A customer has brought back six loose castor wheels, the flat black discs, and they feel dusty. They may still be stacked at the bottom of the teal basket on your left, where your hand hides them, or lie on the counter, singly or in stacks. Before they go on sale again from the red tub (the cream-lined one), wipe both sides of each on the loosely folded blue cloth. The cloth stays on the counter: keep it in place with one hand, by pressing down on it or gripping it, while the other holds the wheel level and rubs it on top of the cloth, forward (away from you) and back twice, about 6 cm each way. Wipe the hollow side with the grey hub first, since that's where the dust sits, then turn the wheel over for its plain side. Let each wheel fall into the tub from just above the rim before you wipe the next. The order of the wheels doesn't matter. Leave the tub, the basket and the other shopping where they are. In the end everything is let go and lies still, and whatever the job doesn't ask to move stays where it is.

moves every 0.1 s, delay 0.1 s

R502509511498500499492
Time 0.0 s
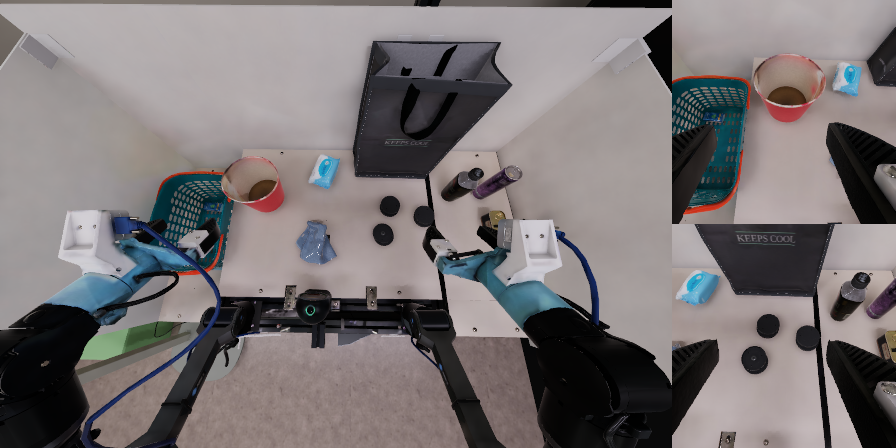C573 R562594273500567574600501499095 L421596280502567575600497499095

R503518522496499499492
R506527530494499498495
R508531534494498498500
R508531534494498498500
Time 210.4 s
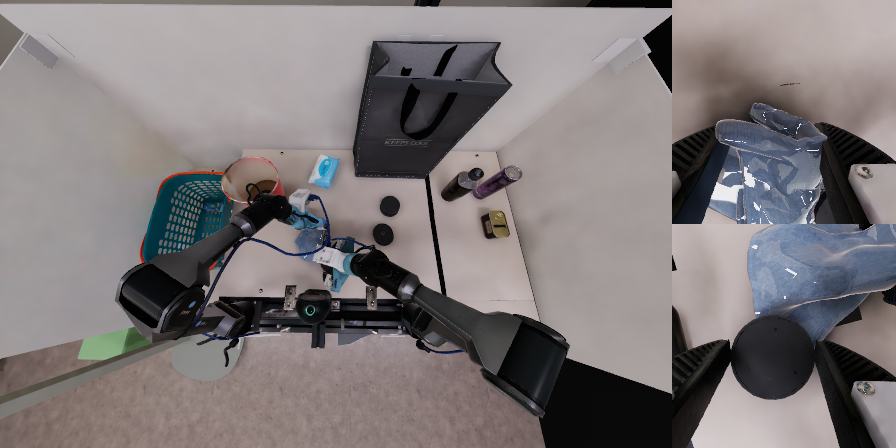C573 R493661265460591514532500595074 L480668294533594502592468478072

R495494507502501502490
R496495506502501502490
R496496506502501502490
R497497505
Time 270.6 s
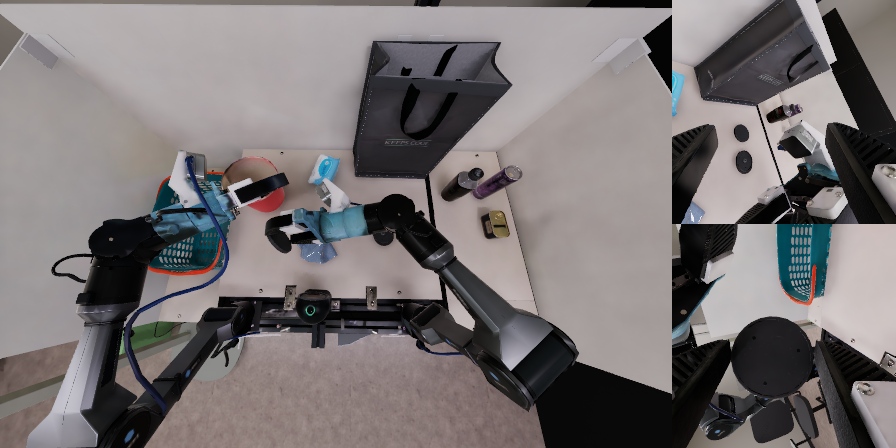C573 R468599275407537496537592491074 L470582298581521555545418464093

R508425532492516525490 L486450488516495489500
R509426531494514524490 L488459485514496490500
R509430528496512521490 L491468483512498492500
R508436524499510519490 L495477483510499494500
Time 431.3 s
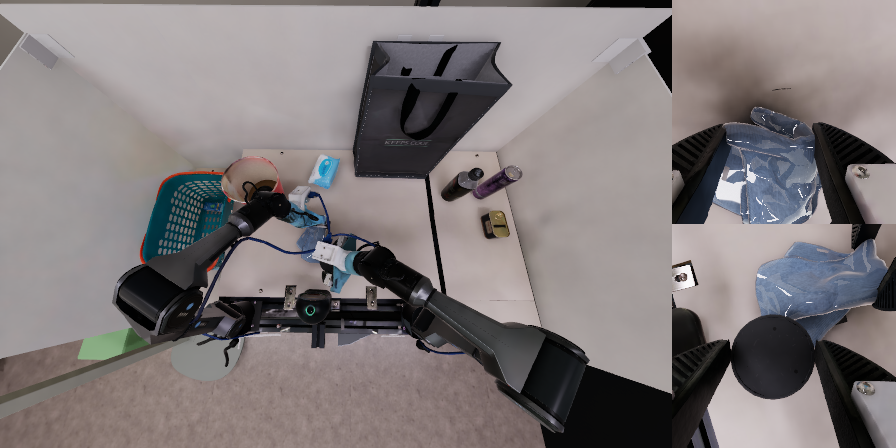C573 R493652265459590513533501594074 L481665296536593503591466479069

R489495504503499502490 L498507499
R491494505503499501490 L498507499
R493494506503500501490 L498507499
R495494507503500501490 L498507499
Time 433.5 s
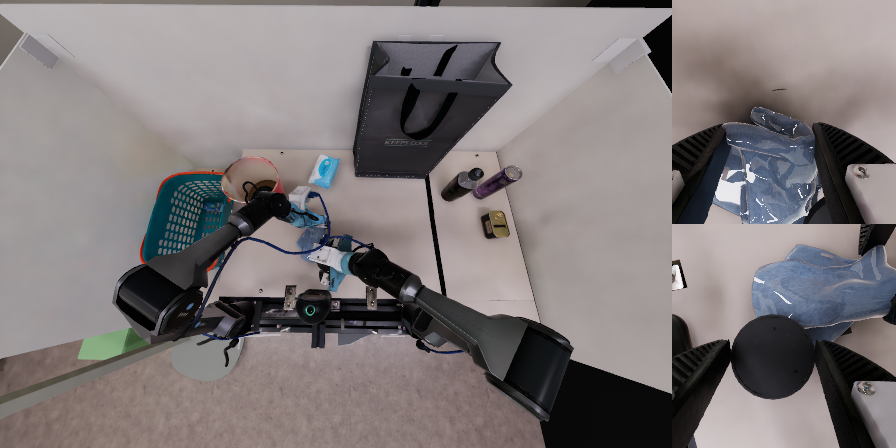C573 R490657267457589516531498595074 L481665296536593503591466479069

R505507508 L497507499
R507505517 L498507499
R508501529 L497507499
R509498538 L497507499
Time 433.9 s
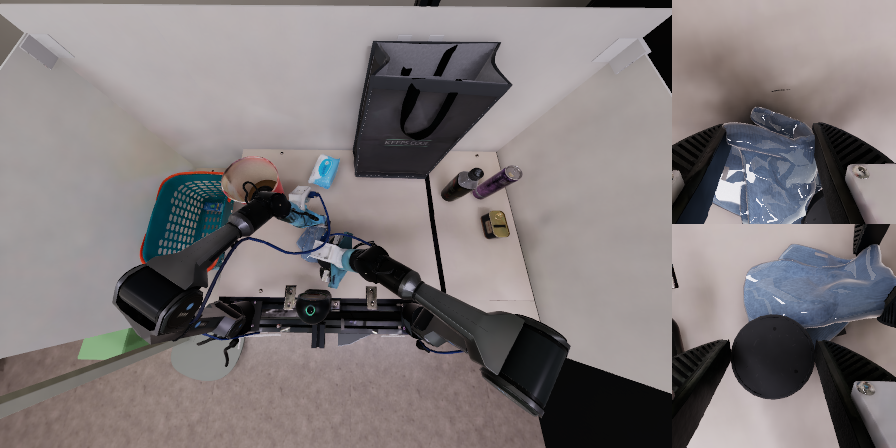C573 R491657271457589516531499595074 L481664296536593504591466478069

R508499529 L497507498
R506501524 L497507498
R505503522 L497507497498500502490
R503505506 L497507497498500502490
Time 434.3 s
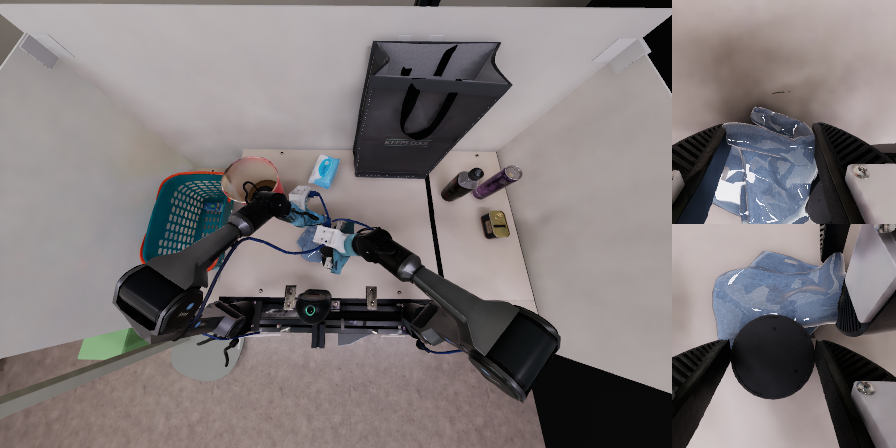C573 R493656279457589515531499595074 L481665296536593504591466479069

R501508490 L497507497498500502490
R498511472 L497507497498500502490
R497514459 L497507497498500502490
R499514463497499498490 L497507497498500502490
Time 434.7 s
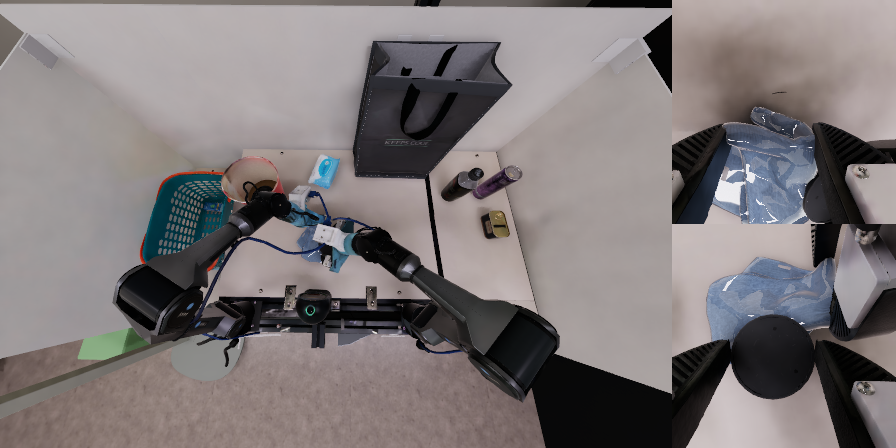C573 R491656277455587518533497594074 L481665296536593504591466478069

R502514466496499497490 L497507497498500502490
R504512470496499497490 L497507497498500502490
R507510486497499497490 L497507497498500502490
R509507503497499497490 L497507497498500502490
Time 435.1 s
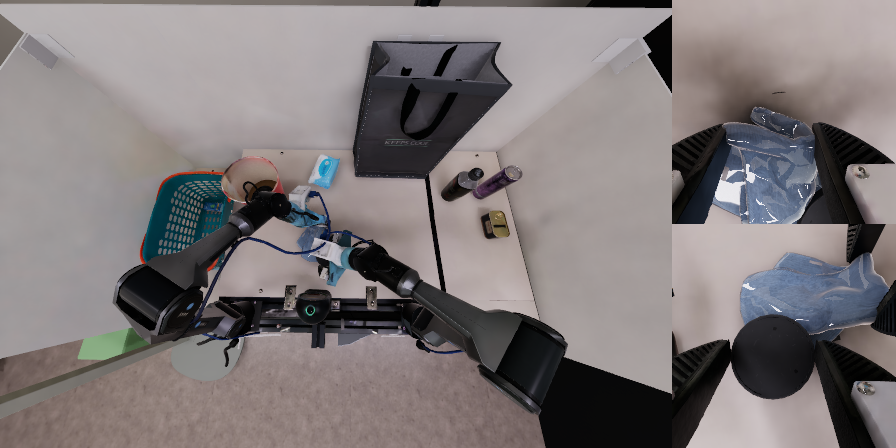C573 R490658269456588517532498595074 L481665296536593504591466478069

R511502522498499498490 L497507497498500502490
R512499533497500498490 L497507497498500502490
R509500527497501499490 L497507496497500502490
R507502523 L496507495497500502490
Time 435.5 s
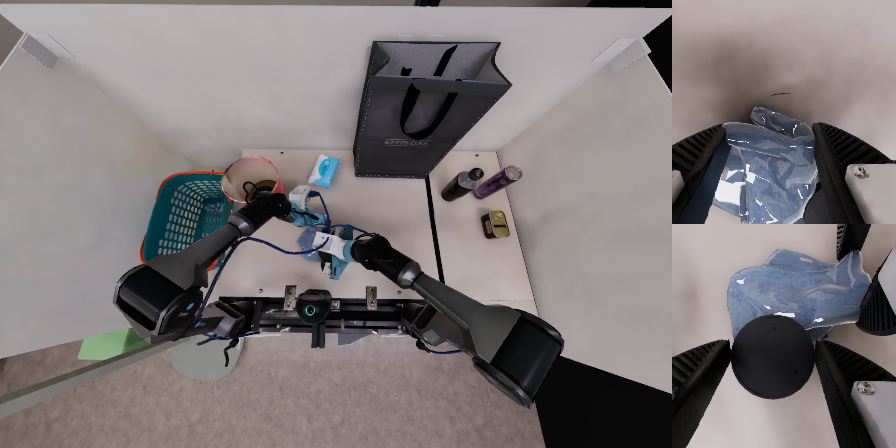C573 R492656277456589515530499595074 L482665297536593505591466478069

R505504521 L496507495497500502490
R503506506 L496507495497500502490
R501508492 L497507495497500502490
R499510479 L497507495497500502490
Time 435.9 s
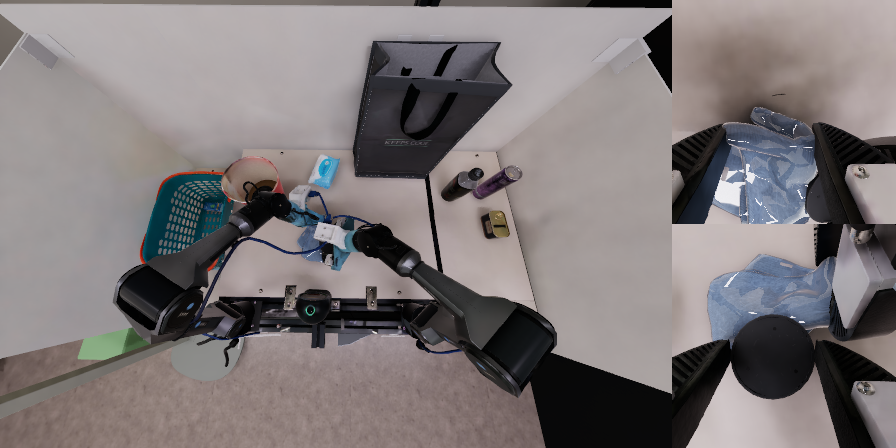C573 R492656280456588516531499595074 L482665297536593505591466478069

R499511473 L496507495497501502490
R501512470497499498490 L496507495497501502490
R503513471497499497490 L496507495497501502490
R504513474496499497490 L496507495497500502490
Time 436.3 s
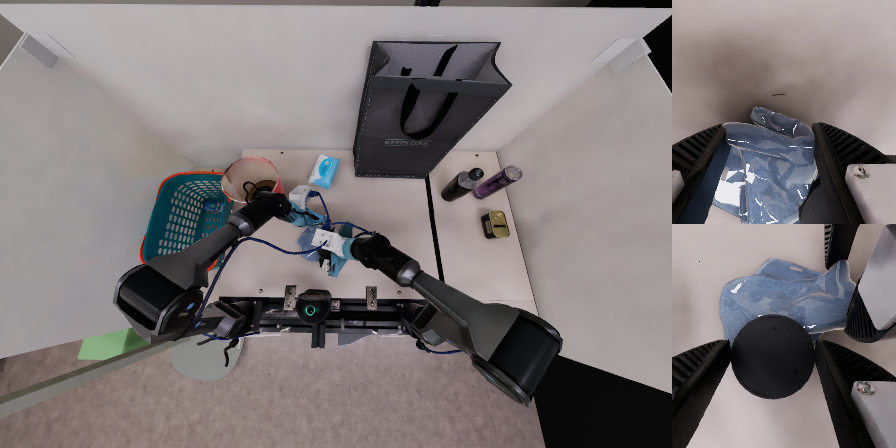C573 R490656275454587518533498594074 L482665297536593505591466478069

R506512480496499496490 L497507495497500502490
R506511483496499497490 L497507495497500502490
R505510483497500497490 L496507495497501502490
R505510482497500497490 L496507495497501502490
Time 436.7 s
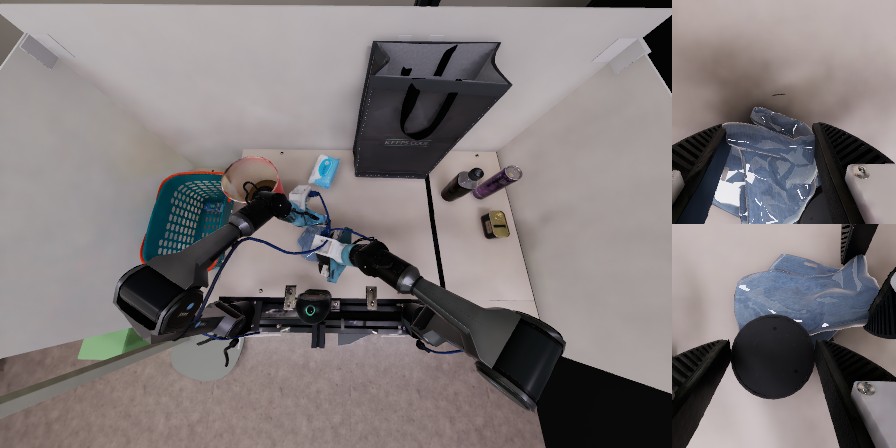C573 R490657272455588517533498594074 L482665297536593505591466478069

R505510481497499497490 L496507495497500502490
R505509482497499497490 L496507495497500502490
R506508485497499497490 L496507495497500502490
R506508489497500498490 L496507495497500502490
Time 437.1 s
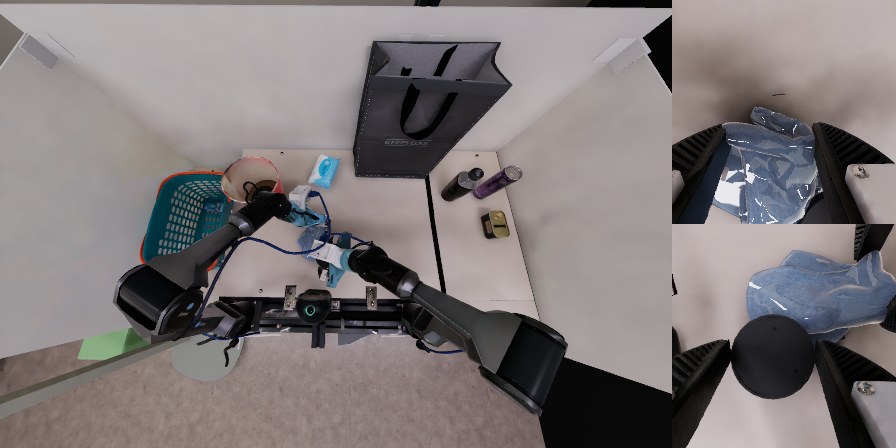C573 R489658268456588517532498595074 L482665297536593505591466478069

R506507492498500498490 L496507495497500502490
R506507493498500498490 L496507495497500502490
R506507493497500498490 L496507495497501502490
R506507493497500498490 L497507495497501502490
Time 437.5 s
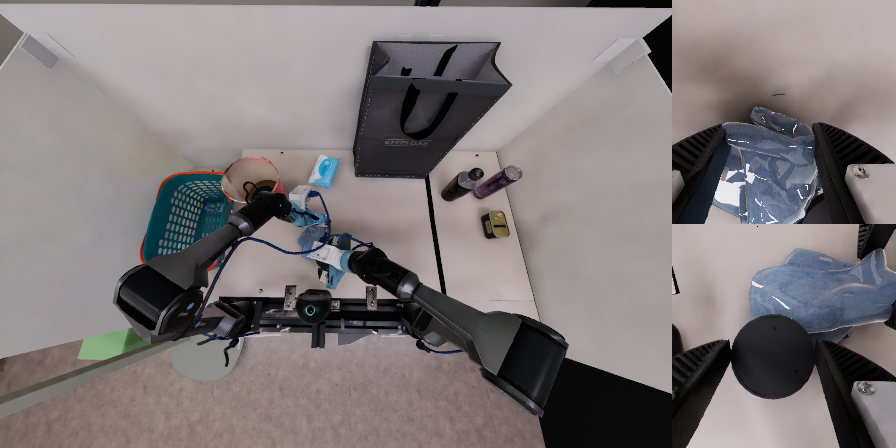C573 R490658268456588517533498595074 L482665297536593505591466478069

R506506493498499498490 L496507495497500502490
R505506494498500498490 L496507495497500502490
R504505495 L496507495497500502490
R503504496 L496507495497500502490
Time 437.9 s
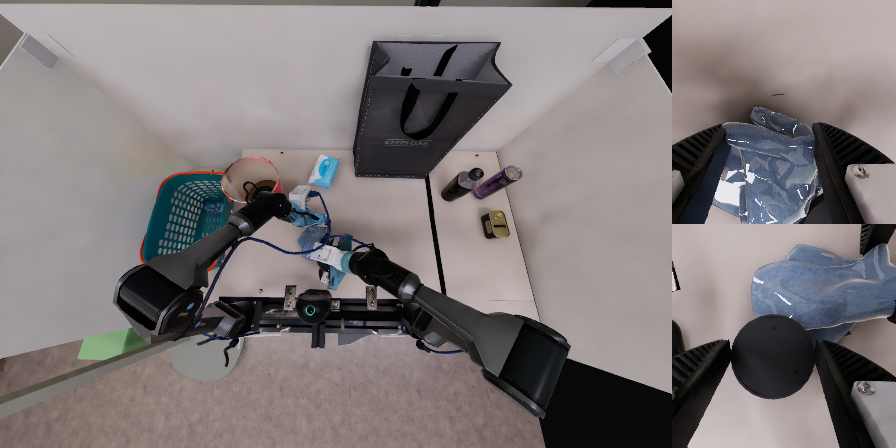C573 R490658268456588517533498595074 L482665297536593505591466478069

R503504496 L497507495497500502490
R503504497 L496507495497500502490
R502503497 L496507495497500502490
R502503498 L496507495497501502490
R502503498 L496507495497500502490
R501502499 L496507495497500502490
R501502499 L496507495497500502490
R501502499 L496507495497500502490
R501502499 L496507495497500502490
R501502499 L496507495497500502490
L496507496497500502490
L496507495497500502490
R503492499 L496507495497500502490
R505483498 L496507496497500502490
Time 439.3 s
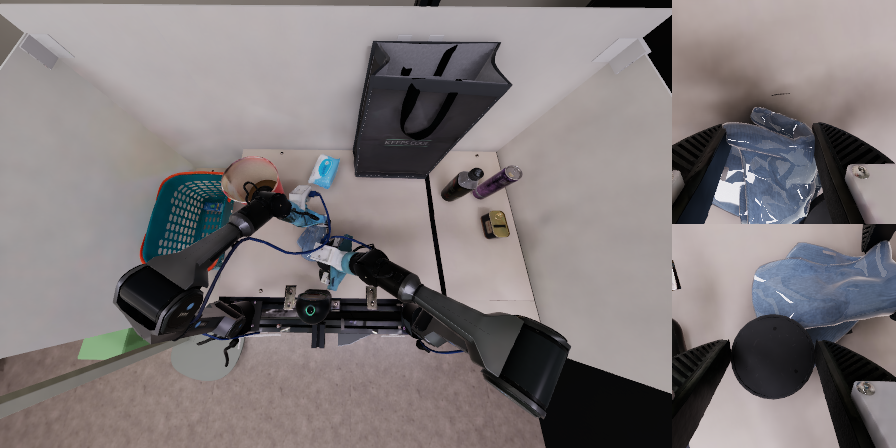C573 R491659267456589516533499594074 L482665297536593505591466478069

R505475498 L496503496497500502490
R499465504 L496500496497500502490
R491456512505501505490 L496501496497500502527
R486450516507501508490 L497501497498500502527
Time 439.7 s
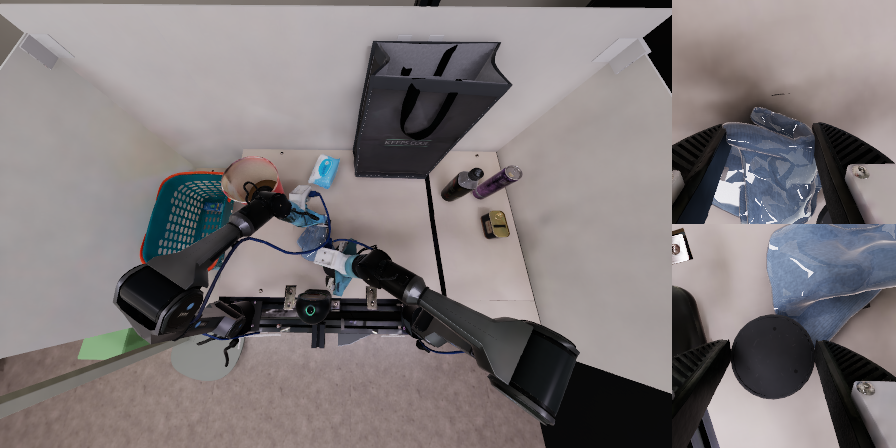C573 R496657262464593509531503595074 L482665297536593504591466479074

R485451516507501508490 L497501498498500502520
R486453514506501508490 L498495501
R483454514503505510490 L495482503
R479453513500509514490 L492473503
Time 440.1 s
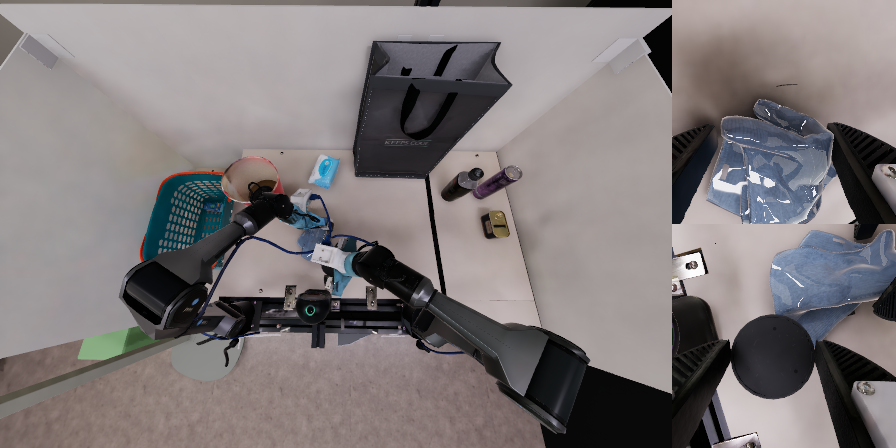C573 R494649263463593509531503595074 L481668294533594500592467479093

R474452514496514517490 L489462503
R470451513493517521490 L486454505503500499500
R468450514492518522490 L485450505504498495500
R468450514491518522490 L486449505506497491500
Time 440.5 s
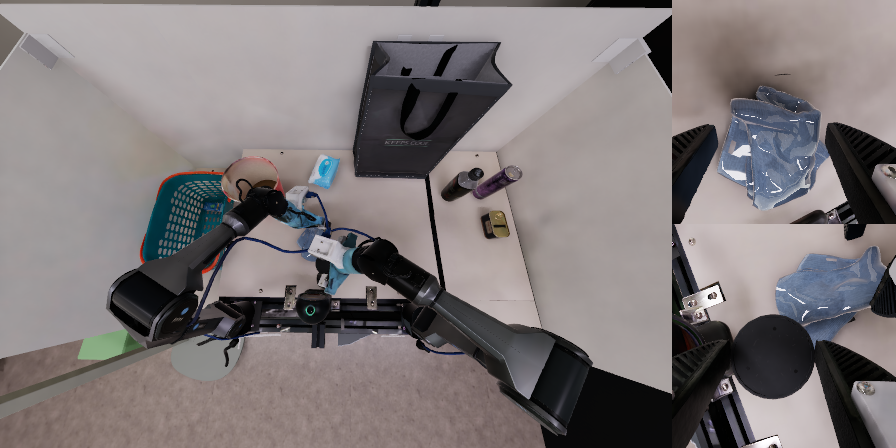C573 R490641263454589505544518588074 L477658293534594499592467479093

R468449515491519522490 L489448505507496486500
R469449516491519522490 L493448504508496483500
R471449517490519522490 L497448502509496481500
R472448519490518522490 L499449502510495481500
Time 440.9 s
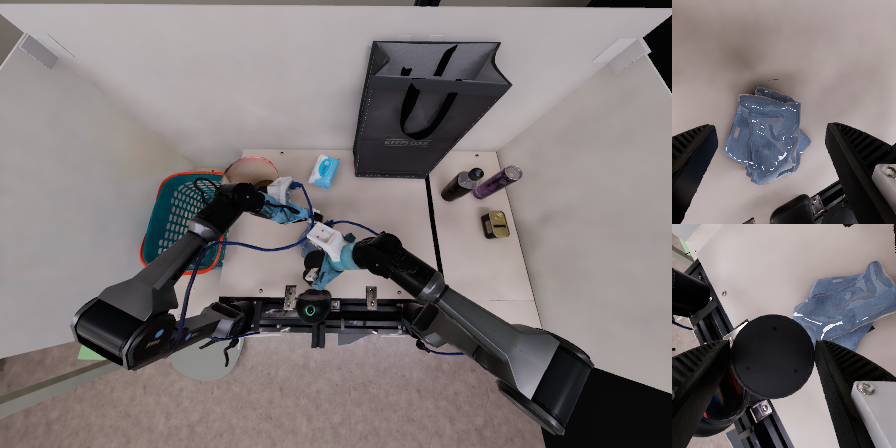C573 R483633263441581502555538574074 L475643295548587507587454481093

R474447520490518522490 L500448503511495481500
R476446521489517521490 L501447504511494481500
R478446521489517520490 L500446504512494482500
R479445521489517520490 L500445503512494482500
